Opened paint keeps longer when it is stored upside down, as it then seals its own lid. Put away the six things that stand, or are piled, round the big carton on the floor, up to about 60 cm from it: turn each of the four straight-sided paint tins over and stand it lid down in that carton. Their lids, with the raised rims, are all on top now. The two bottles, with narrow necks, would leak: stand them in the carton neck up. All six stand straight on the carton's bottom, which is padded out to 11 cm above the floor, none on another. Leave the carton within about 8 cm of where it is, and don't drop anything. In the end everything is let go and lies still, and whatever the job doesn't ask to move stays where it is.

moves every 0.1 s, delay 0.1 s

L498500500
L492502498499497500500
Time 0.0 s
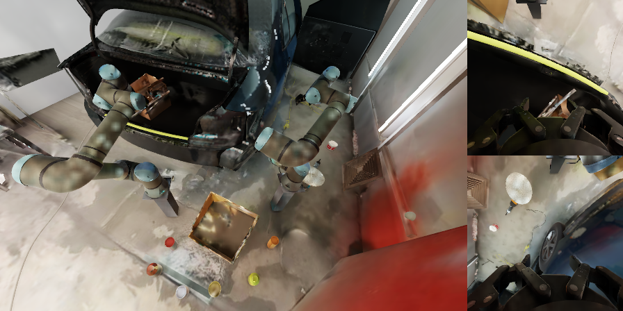C550 R621658503496588547400501490087 L351661480493590544400497491087

L482504496498493499500
L472506493496489499500
L462507490495486498500
L455509485494483498500
L448511480494480497500
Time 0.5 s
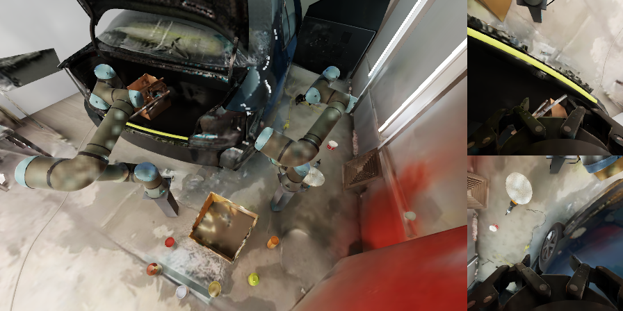C550 R621658503496588547400501490087 L338664476488592537404498474087

L442513473493477497500
L438514466492474496500
L435515458492472495500
L435515451492470493500
L435517442492469493500
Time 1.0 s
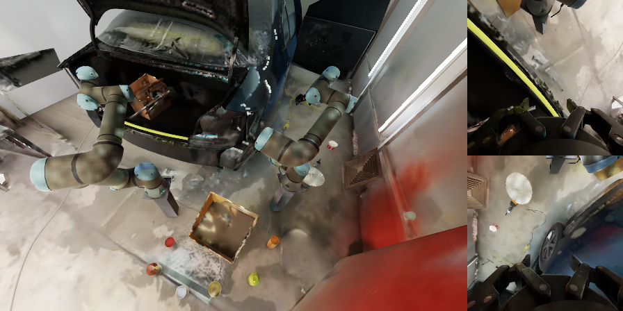C550 R621658503496588547400501490087 L310670459483597519422499437087

L438517434492467492500
L442518426493467491500
L448517419494465490500
L455518413495465490500
L463518409495464489500
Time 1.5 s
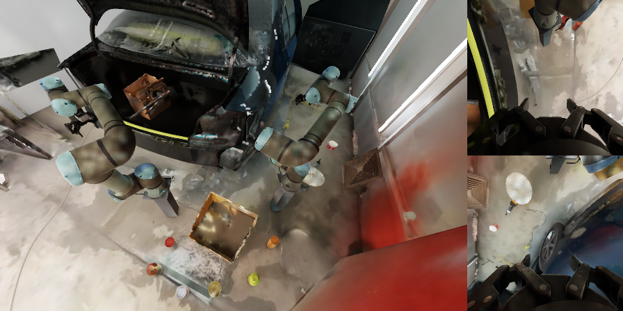C550 R621658503496588547400501490087 L284678424492600501465499406087

L472518406497465489500
L481517405497465489500
L490516405498466489500
L498515408499467489500
L506515411501468489500
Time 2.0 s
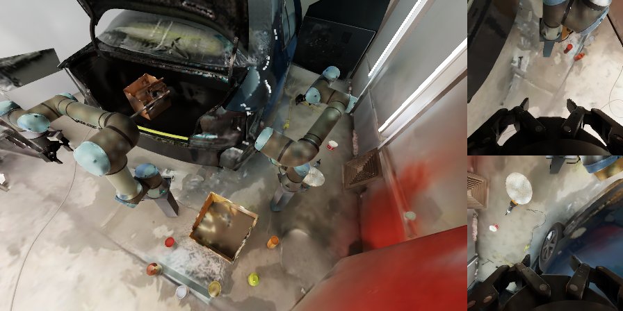C550 R621658503496588547400501490087 L277686385509600497514496401087

L512514417501469490500
L517513423501471491500
L521512431502473492500
L523511439502476493500
L523509448502479493500
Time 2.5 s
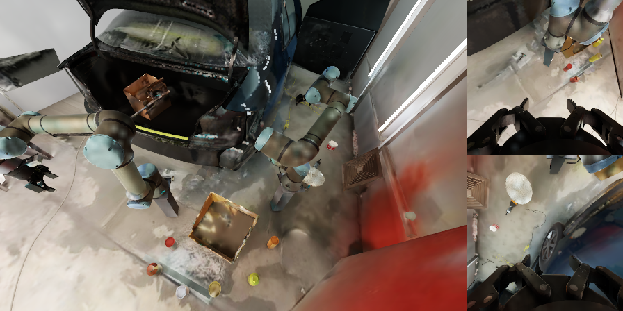C550 R621658503496588547400501490087 L284692349523597507556493418087

L521507457502482494500
L519506466502486496500
L514505476502490497500
L509503485501494498500
L503501494501497499500
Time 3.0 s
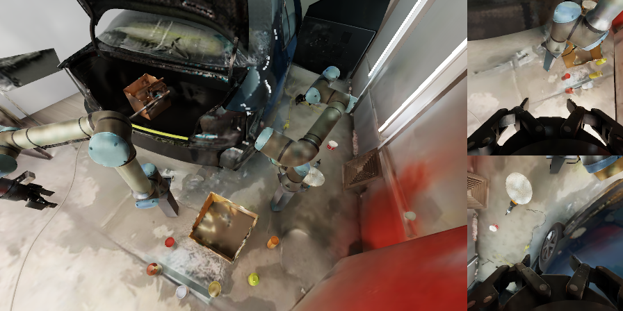C550 R621658503496588547400501490087 L293695332527595516574490433087

hold
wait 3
R503501500
R513504499498500499500
R528508496496501497500
R544513492493501496500
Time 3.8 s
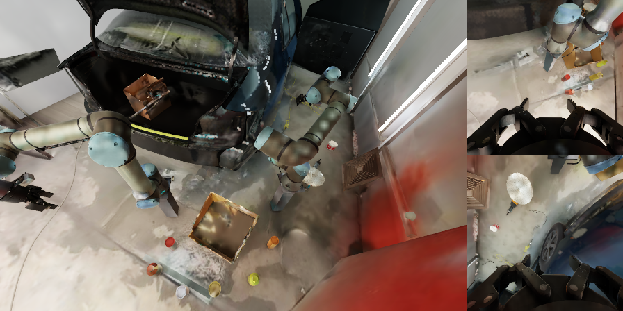C550 R625659503498589545401502490087 L293695331527595517575490434087

R558517487492501495500
R568520481490501496500
R576523471488501496500
R581525461487500498500
R583527450486499499500
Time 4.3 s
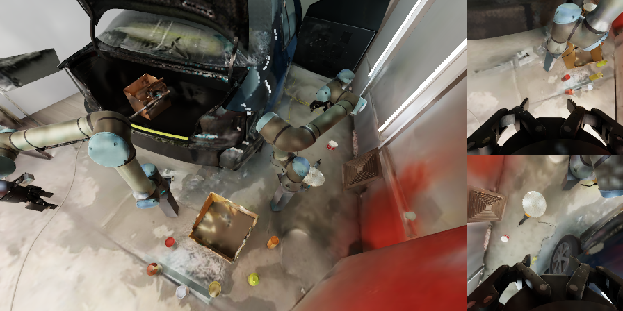C550 R656669493504595530401507491087 L293695331527595517575490434087

R582528439486498501500
R577529428486498503500
R571529418487497506500
R562528410488497508500
R551527405490496510500
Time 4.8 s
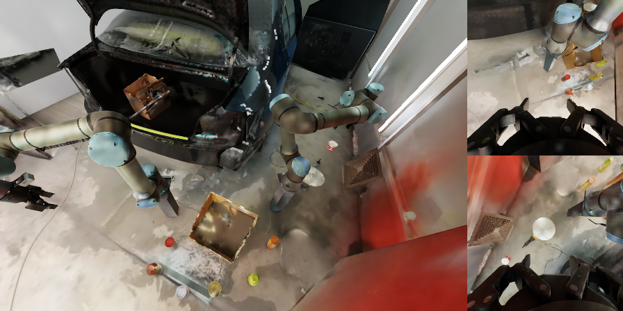C550 R691682460498600509401499486087 L293695331527595517575490434087

R539526403492496512500
R528524403495496513500
R518522405497496513500
R508520410500496512500
R500518418501496512500
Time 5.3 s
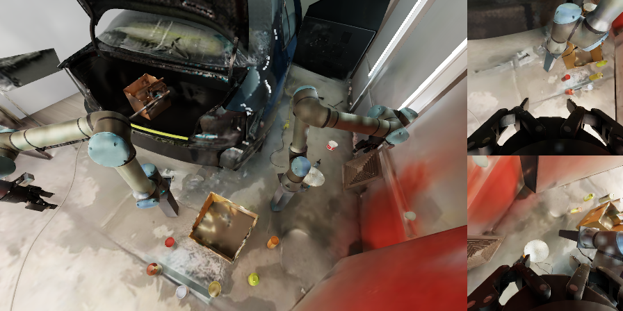C550 R703693416478598500404479480087 L293695331527595517575490434087

R494515427503496511500
R492512438503497510500
R491510451504497507500
R492508464503498505500
R494505478502499503500
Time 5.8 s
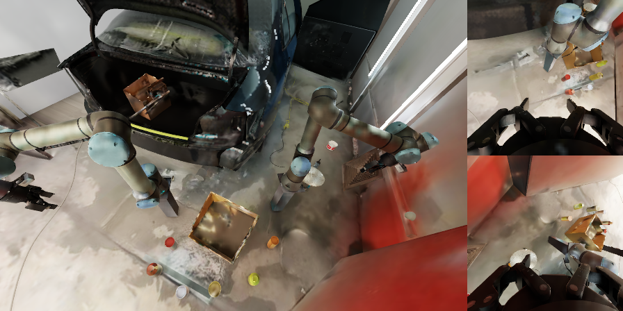C550 R700698389465594503409467474087 L293695331527595517575490434087

R497502490
R499500497
hold
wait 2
R500504496500501500500
R499516484501505501500
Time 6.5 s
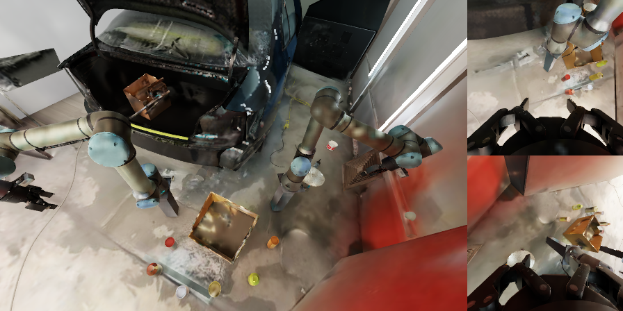C550 R700699386464593504410466474087 L293695331527595517575490434087

R497533466502511501500
R491549450503518502500
R483562439503522501500
R471572433503526502500
R459579433504528502500
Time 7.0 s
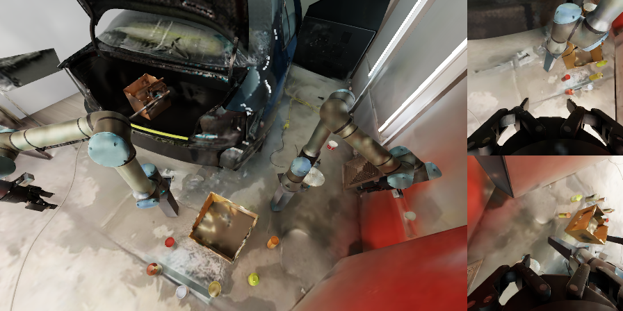C550 R694721364465592517407464498087 L293695331527595517575490434087

R448581438505530502500
R440579449505530501500
R435575461504530500500
R436568474504529500500
R441558484504526500500
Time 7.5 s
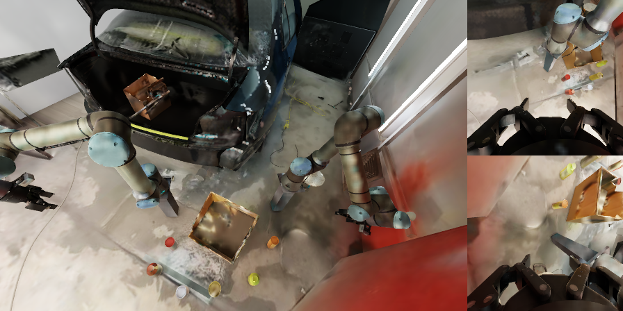C550 R667757341476589538416462539087 L293695331527595517575490434087

R451546493504521500500
R463534499503516500500
R478521501501510500500
R491510501500505500500
R498503501
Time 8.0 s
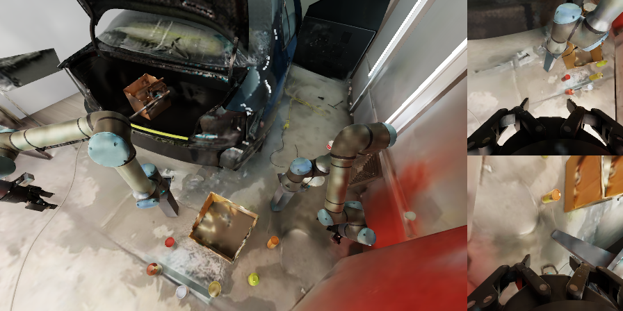C550 R652771339486588545427460555087 L293695331527595517575490434087

hold
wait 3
R498503490499502499500
R488513463496507499500
R470528427492514498500
R445544396488521499500
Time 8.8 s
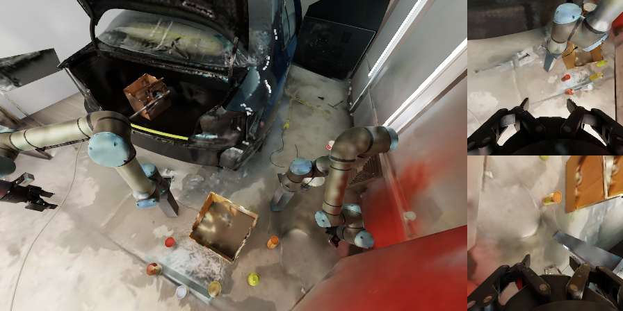C550 R648775327491590542432463563087 L293695331527595517575490434087

R416558379484527499500
R438541420489519500500
R419548426488520500500
R392559425486523502500
R403552436488520502500
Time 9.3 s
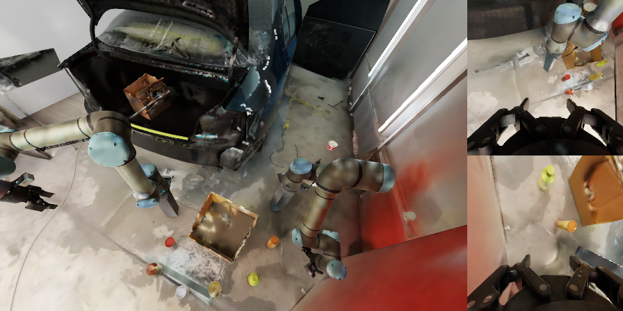C550 R610799283503597522460481590087 L293695331527595517575490434087

R400552455489519503500
R388557465489521503500
R400550471490518503500
R417543488492515503500
R428537496493512504500
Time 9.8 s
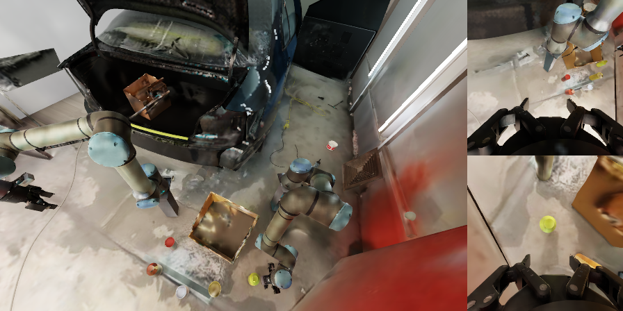C550 R569820268503600506486494599087 L293695331527595517575490434087

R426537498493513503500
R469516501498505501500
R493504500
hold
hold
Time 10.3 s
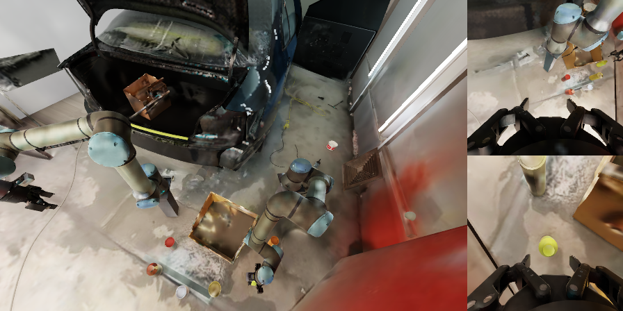C550 R550829267500600500497500600087 L293695331527595517575490434087

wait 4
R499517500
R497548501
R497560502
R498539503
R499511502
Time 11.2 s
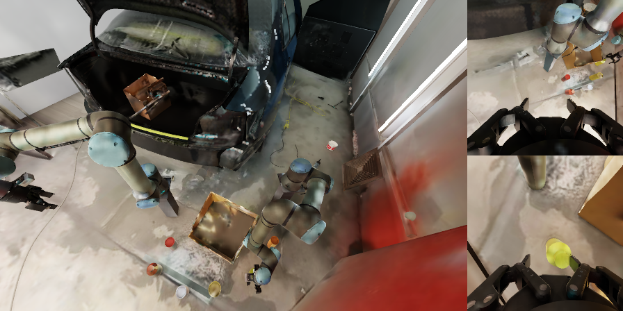C550 R549843266499600500497500600087 L293695331527595517575490434087

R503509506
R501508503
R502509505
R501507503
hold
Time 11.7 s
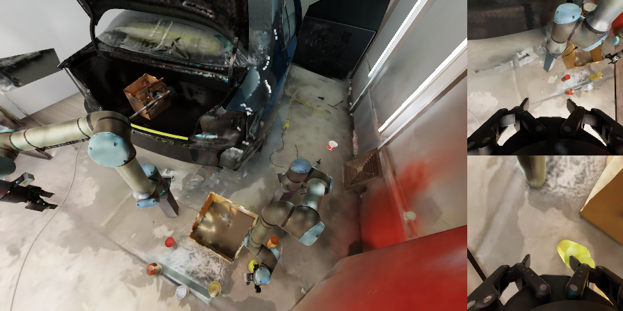C550 R550846268500600501497499600087 L293695331527595517575490434087

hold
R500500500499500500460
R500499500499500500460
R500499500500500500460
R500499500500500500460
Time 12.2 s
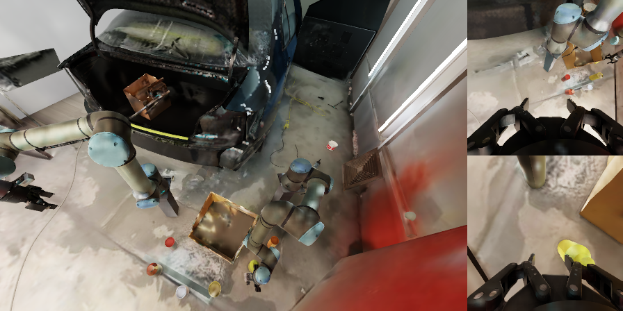C550 R550846268500600500497500600061 L293695331527595517575490434087

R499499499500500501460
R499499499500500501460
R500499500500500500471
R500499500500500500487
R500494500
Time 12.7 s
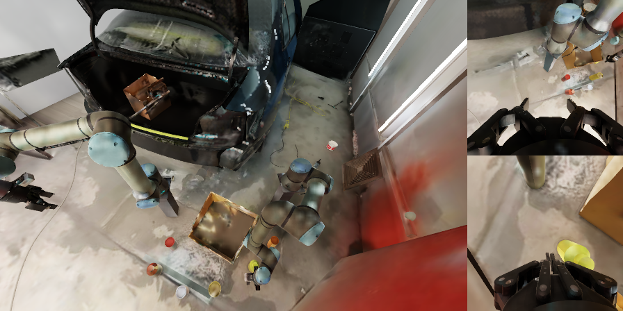C550 R550845268500600500497500600000 L293695331527595517575490434087

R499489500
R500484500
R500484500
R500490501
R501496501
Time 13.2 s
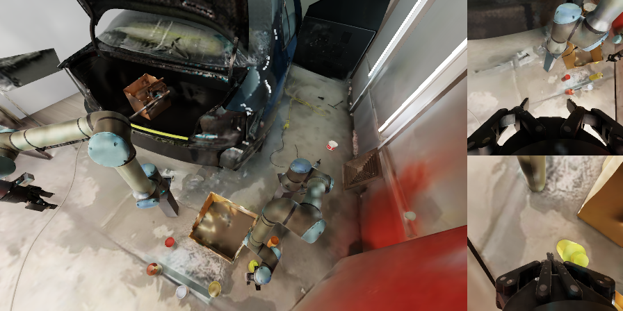C550 R550840267500600500497500600000 L293695331527595517575490434087

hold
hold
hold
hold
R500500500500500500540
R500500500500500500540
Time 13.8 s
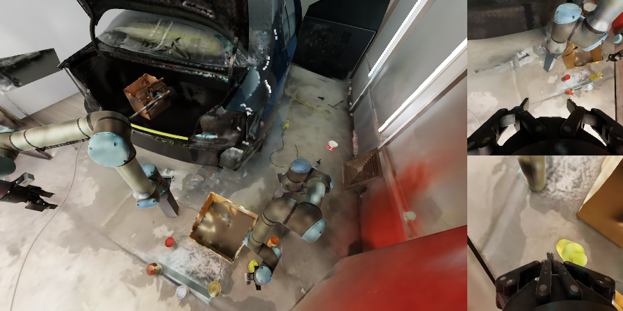C550 R550840268500600500497500600001 L293695331527595517575490434087

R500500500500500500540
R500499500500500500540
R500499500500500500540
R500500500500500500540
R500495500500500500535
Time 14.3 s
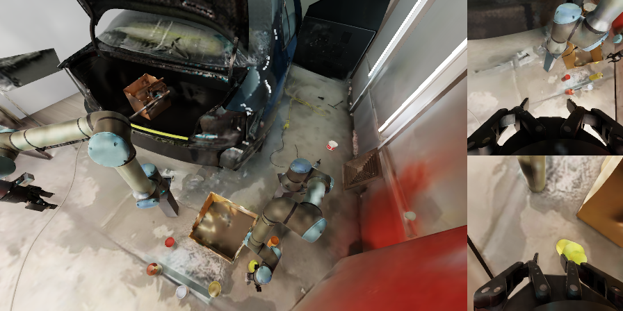C550 R550839268500600500497500600059 L293695331527595517575490434087

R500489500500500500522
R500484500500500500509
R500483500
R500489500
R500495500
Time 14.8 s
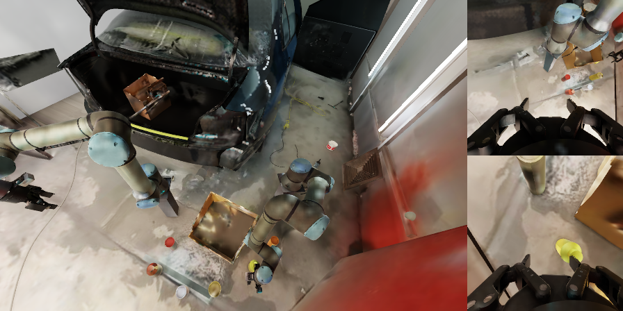C550 R550834268500600500497500600087 L293695331527595517575490434087

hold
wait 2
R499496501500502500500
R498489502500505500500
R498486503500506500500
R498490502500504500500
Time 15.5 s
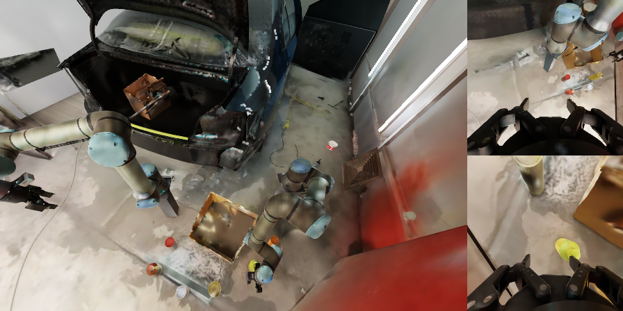C550 R550831268500600500500500600087 L293695331527595517575490434087

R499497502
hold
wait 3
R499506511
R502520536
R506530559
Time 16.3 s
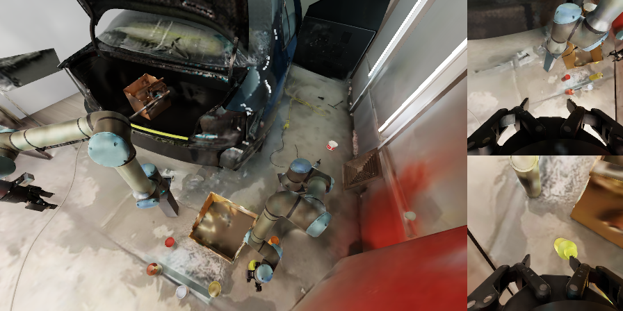C550 R549831271500600500503500600087 L293695331527595517575490434087

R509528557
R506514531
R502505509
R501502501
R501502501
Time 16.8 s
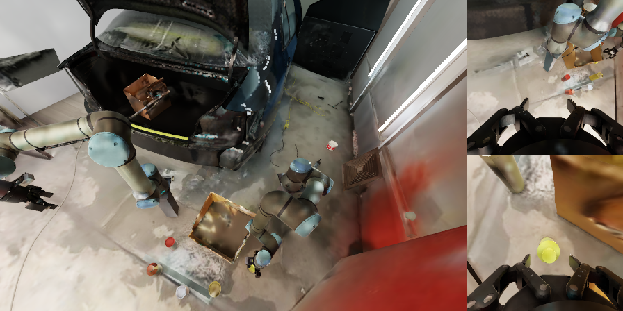C550 R551839287500600500503500600087 L293695331527595517575490434087

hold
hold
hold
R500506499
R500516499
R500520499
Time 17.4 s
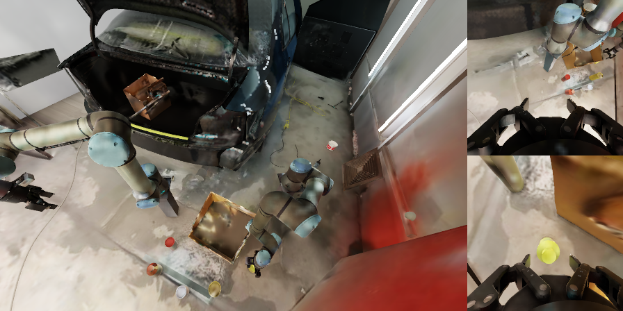C550 R551840287500600500503500600087 L293695331527595517575490434087

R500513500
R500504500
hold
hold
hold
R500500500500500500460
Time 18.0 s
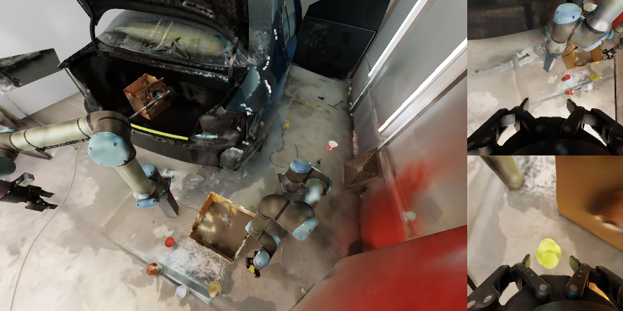C550 R551844287500600500503500600087 L293695331527595517575490434087

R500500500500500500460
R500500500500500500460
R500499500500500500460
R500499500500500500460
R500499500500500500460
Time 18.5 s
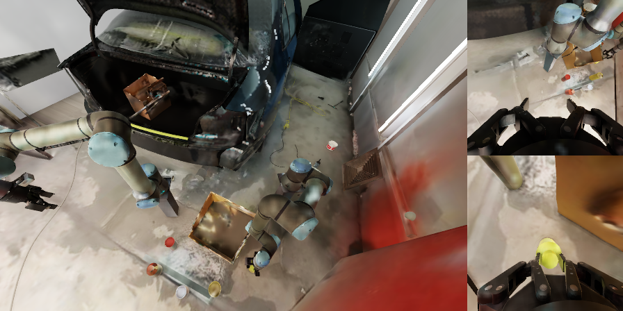C550 R551844287500600500503500600036 L293695331527595517575490434087

R500499500500500500464
R500499500500500500464
R500494499500500500464
R500488499
R500483499
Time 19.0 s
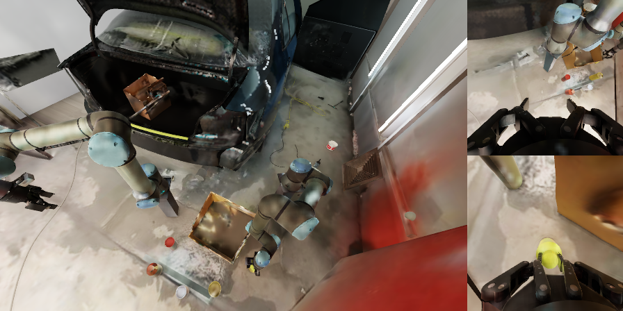C550 R551843287500600500503500600036 L293695331527595517575490434087

R500483499
R499489499
R499495499
hold
hold
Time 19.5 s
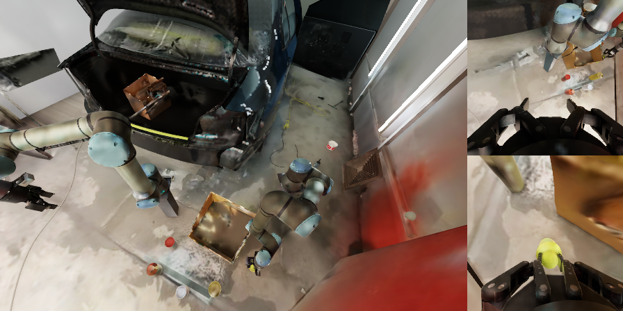C550 R551839287500600500503500600036 L293695331527595517575490434087

R497493499
R488477497500501500490
R475452496500503500490
R464429497500504500490
R460410502500505500490
R461399508500506500490
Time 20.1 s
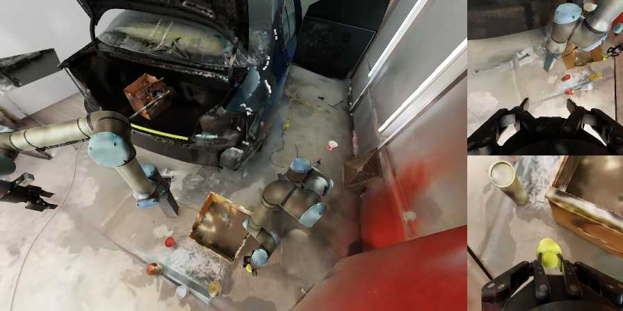C550 R542820286500600501506499600036 L293695331527595517575490434087

R466393516500507500490
R473394522500507500490
R481402526500506500490
R488416526501505500490
R494436523501504500490
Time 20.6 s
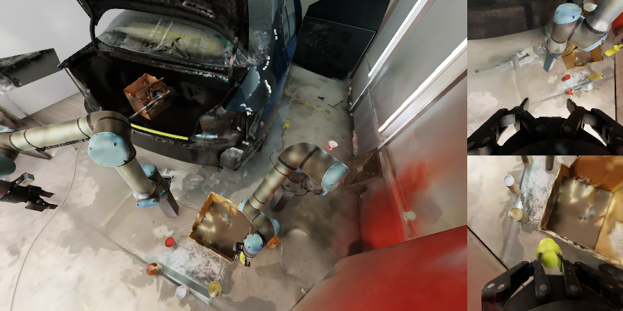C550 R529773294501600501516499599036 L293695331527595517575490434087

R497460516
R499483508
R499496502
hold
hold
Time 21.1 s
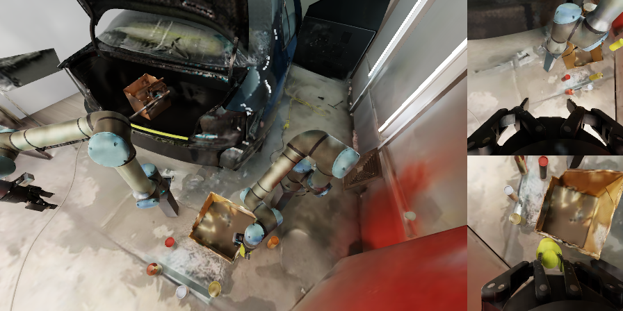C550 R528760299501600502519498598036 L293695331527595517575490434087

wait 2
R491506502500502500490
R469523508499507500490
R440547518499513500490
R417570532499518500490
R409585546500521500490
R413593558500522500490
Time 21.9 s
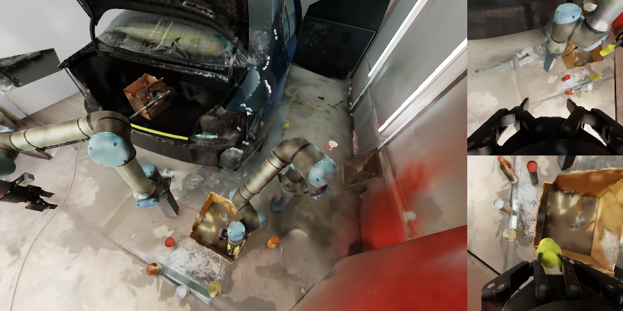C550 R505777307500600501535499594036 L293695331527595517575490434087

R427591562500521500490
R446578556500517500490
R468552539500511500490
R487524518500505500490
R497507505
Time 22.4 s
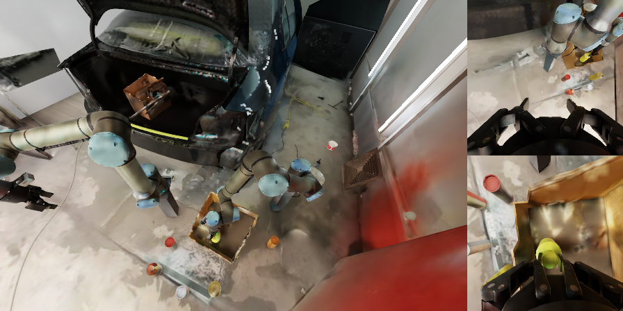C550 R478811330500600500559500581036 L293695331527595517575490434087

hold
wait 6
R500501500
R500502500
R500503500
R500503499
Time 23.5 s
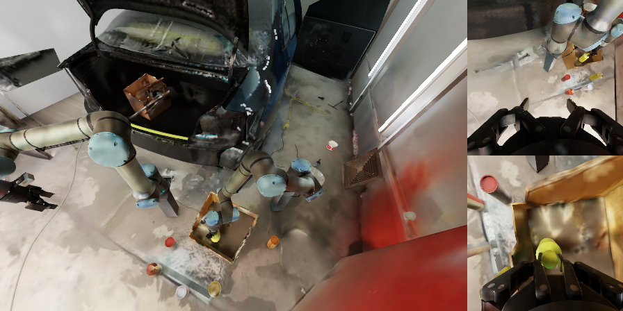C550 R478812330500600500559500581036 L293695331527595517575490434087

R500502499
R500502500
R501503500
R501503500
R500503500
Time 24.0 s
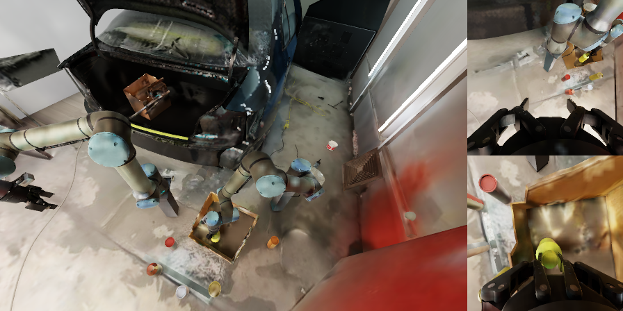C550 R478813330500600500559500581036 L293695331527595517575490434087

hold
hold
hold
hold
R500500500500500500540
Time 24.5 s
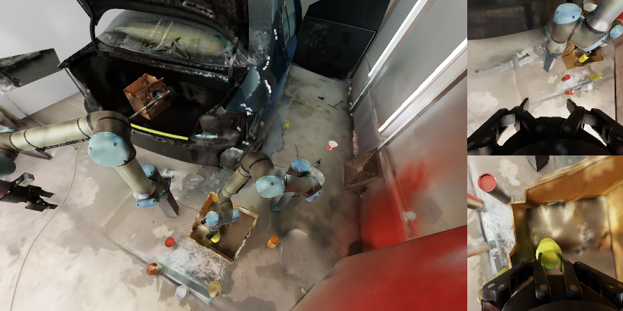C550 R478814330500600500559500581036 L293695331527595517575490434087

R500500500500500500540
R500499500500500500540
R501499500500500500540
R501494500500500500529
R500488500500500500516
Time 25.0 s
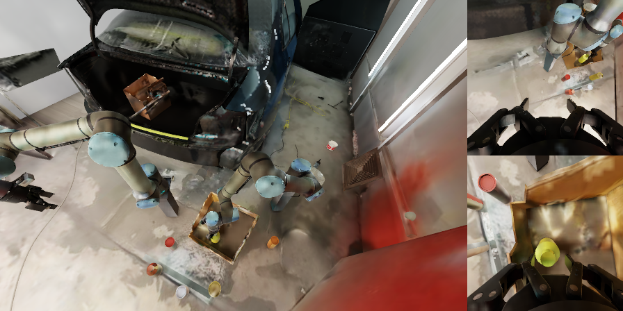C550 R478814330500600500559500581084 L293695331527595517575490434087

R500483500
R500483500
R501483500
R500483500
R500488500
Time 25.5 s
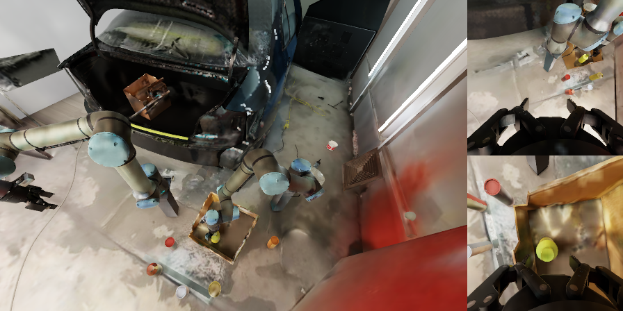C550 R478807330500600500559500581087 L293695331527595517575490434087

R500495500
hold
hold
R506499496500500501500
R522498485499501503500
R543496471497502507500
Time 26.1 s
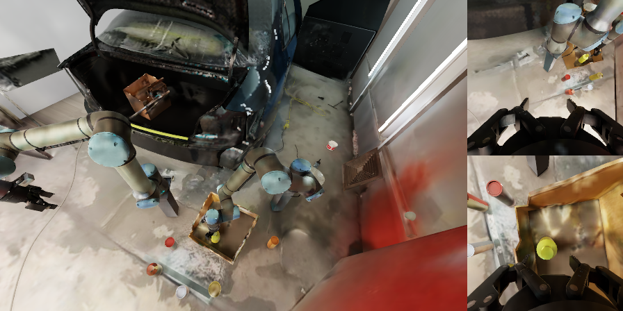C550 R479805329499600500559500581087 L293695331527595517575490434087

R563493462495503509500
R577489460493503510500
R583484463492504510500
R580481471491504509500
R567482480492503507500
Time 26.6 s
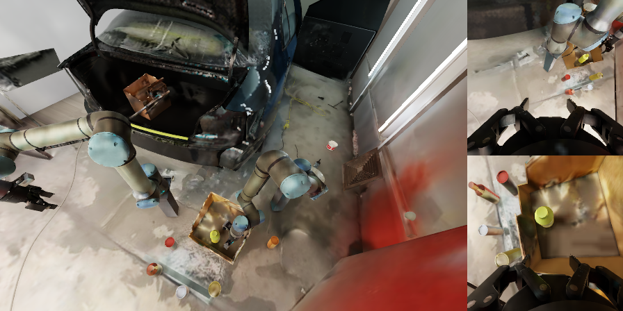C550 R510801314485599491562516577087 L293695331527595517575490434087

R544487489495501504500
R520494495
R504498498
hold
hold
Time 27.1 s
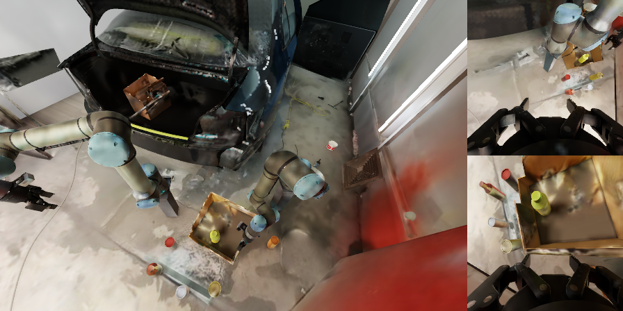C550 R525797310480597486562524575087 L293695331527595517575490434087

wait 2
R521511500501500498500
R572538502503500493500
R634565514506499487500
R605550514505499490500
R612543530507499490500
R608534541508500491500
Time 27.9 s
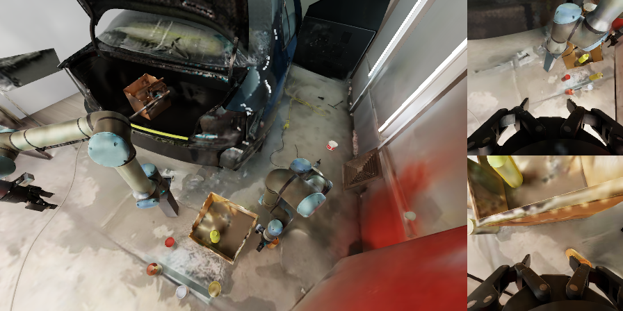C550 R563815314492599492564511576087 L293695331527595517575490434087

R595529538508500492500
R550513525505500496500
R517504509
R514503508
hold
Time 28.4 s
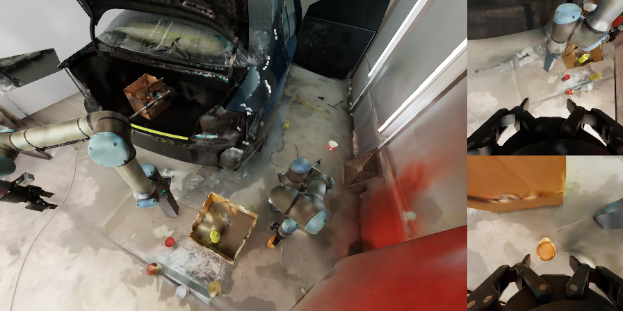C550 R591823326500600500564500577087 L293695331527595517575490434087

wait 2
R498513498
R495543495
R494570495
R497567500
R500536501
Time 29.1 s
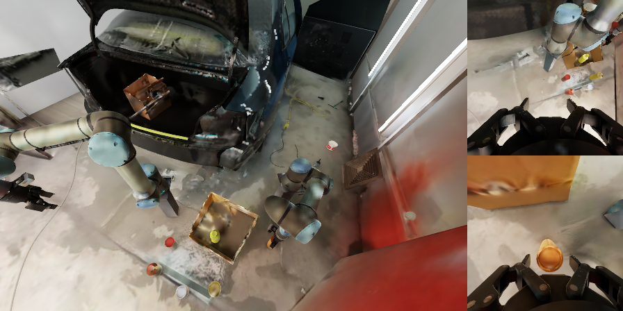C550 R589839325500600500564500577087 L293695331527595517575490434087

R500510501
hold
hold
hold
R500500499500500500460
R500499499500500500460
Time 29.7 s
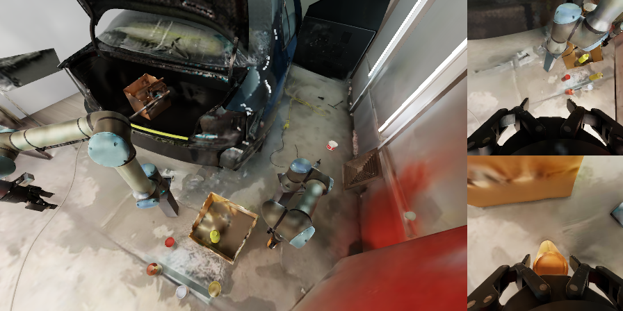C550 R590845326500600500564499577086 L293695331527595517575490434087

R500499499500500500460
R499499499500500501460
R500494500500500500460
R500488500500500500460
R500484500500500500460
